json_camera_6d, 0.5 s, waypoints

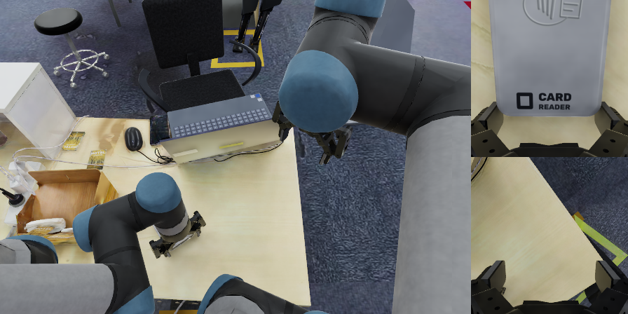R 136 -18 543, 1 59 81, 77 52 -38, 85. L -144 234 732, 0 60 80, 80 -49 36, 83. Camera 742, -1 -59 -81
{"right": {"position": [0.136, -0.018, 0.543], "rotation": [0.642, -0.625, 0.444, 0.767, 0.516, -0.382], "gripper": 0.085}, "left": {"position": [-0.144, 0.234, 0.732], "rotation": [-0.606, -0.638, 0.475, 0.795, -0.489, 0.358], "gripper": 0.083}}

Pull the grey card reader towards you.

{"right": {"position": [0.136, -0.018, 0.543], "rotation": [0.642, -0.625, 0.444, 0.767, 0.516, -0.382], "gripper": 0.085}, "left": {"position": [-0.141, 0.270, 0.701], "rotation": [-0.607, -0.637, 0.476, 0.795, -0.491, 0.356], "gripper": 0.071}}
